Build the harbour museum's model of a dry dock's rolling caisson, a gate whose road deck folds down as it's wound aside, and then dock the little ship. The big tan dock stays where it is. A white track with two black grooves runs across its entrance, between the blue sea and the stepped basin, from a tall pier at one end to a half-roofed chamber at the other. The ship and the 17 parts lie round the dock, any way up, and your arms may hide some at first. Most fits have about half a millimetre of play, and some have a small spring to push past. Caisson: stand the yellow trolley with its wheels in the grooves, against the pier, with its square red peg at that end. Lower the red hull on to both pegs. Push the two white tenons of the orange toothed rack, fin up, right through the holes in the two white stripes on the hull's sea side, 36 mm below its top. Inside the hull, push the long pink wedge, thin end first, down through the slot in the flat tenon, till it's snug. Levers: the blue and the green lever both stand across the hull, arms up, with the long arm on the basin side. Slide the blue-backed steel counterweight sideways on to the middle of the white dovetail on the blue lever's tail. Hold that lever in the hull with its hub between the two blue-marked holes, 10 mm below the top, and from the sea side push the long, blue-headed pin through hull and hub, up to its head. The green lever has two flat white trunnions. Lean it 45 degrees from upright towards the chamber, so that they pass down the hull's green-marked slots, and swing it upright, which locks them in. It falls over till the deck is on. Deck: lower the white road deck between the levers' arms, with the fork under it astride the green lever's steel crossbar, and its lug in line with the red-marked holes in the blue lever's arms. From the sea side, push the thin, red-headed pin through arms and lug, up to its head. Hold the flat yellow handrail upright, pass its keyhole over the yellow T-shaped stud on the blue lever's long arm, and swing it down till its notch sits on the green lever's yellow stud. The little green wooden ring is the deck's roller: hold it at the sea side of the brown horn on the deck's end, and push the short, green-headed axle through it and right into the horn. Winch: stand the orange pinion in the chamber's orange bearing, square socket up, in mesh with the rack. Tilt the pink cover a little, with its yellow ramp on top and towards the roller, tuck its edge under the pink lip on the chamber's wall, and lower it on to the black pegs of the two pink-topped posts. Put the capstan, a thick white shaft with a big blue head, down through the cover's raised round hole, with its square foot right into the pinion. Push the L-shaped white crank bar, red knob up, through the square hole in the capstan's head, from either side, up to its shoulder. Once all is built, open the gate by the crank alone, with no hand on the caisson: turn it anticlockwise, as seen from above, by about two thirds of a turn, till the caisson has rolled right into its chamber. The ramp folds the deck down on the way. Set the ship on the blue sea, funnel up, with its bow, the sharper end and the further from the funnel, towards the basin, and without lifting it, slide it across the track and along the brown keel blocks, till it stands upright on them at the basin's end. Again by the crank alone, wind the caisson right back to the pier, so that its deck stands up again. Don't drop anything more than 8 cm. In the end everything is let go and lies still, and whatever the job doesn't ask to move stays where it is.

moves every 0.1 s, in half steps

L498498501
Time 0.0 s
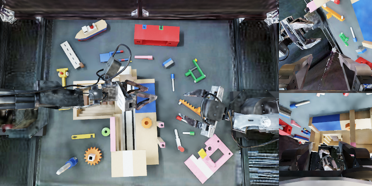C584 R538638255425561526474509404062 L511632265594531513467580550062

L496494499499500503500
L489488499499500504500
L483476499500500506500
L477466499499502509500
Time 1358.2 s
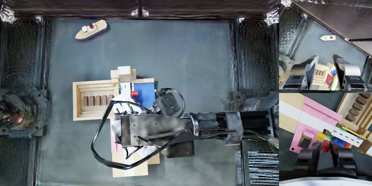C584 R496622242500600500451500587017 L412579299525586544582457538033

R499502484
R500502475
R503502472
R506502473
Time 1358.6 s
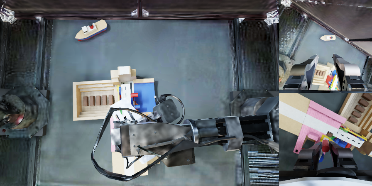C584 R496622238499600500451500587017 L412579299525586544582457538033

R507502477
R512502479
R514504478
R518500477
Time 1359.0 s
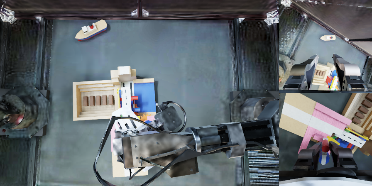C584 R497622234499600500451500587017 L412579299525586544582457538033

R520500478
R523500480
R524502484
R527502487
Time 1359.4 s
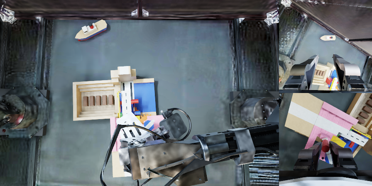C584 R499622230499600500451500587017 L412579299525586544582457538033

R528500489
R528502490
R530502494
R532502496
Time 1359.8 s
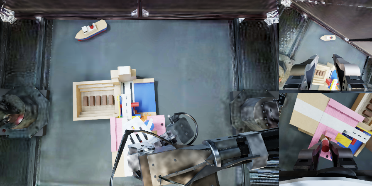C584 R504622227499600500451499587017 L412579299525586544582457538033

R532500500
R533502504
R532502506
R523502507
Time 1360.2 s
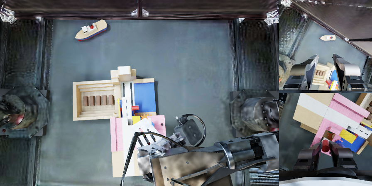C584 R507622227499600500450500587017 L412579299525586544582457538033

R522502509
R523502511
R523502511
R522504514
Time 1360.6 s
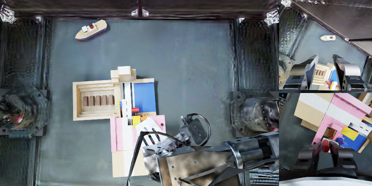C584 R511622227499600500450500587017 L412579299525586544582457538033

R522504516
R522504516
R517504513
R513504513
